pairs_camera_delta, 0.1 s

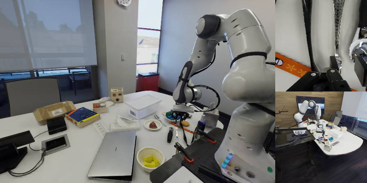R 309 238 1026, -3 94 34, -98 -11 19, 28. Camera 657, 3 -94 -35

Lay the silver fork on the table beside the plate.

position x=+0 y=+3 z=-1 rotation rx=+0.0 ry=+0.1 rz=-0.1 grip=-1
